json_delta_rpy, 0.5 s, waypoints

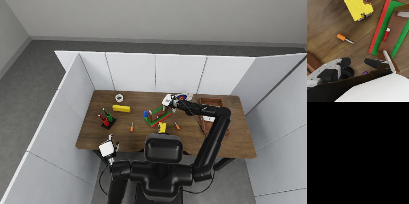R 477 -84 195, 1 -16 -99, 62 77 -12, 28, tips -5 117 183, -5 164 178, -14 122 115, -33 124 111, -52 127 109. L 264 321 132, 85 -16 -50, 52 43 74, 58, tips 10 102 184, 8 179 179, 17 124 115, 36 124 110, 55 128 108. Camera -186 30 1253, 57 1 -82, 1 -100 -1

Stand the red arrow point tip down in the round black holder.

{"right": {"position": {"x": 33.8, "y": 88.9, "z": -112.0}, "rotation": {"roll": 8.0, "pitch": -14.2, "yaw": -13.2}, "grip": 0.24, "index": {"index_x": 0.0, "index_y": 0.8, "index_z": 0.3}}, "left": {"position": {"x": 0.0, "y": 0.1, "z": 0.2}, "grip": 0.61, "thumb": {"thumb_x": 0.0, "thumb_y": 0.3, "thumb_z": 0.0}, "index": {"index_x": 0.0, "index_y": -0.1, "index_z": 0.0}}}
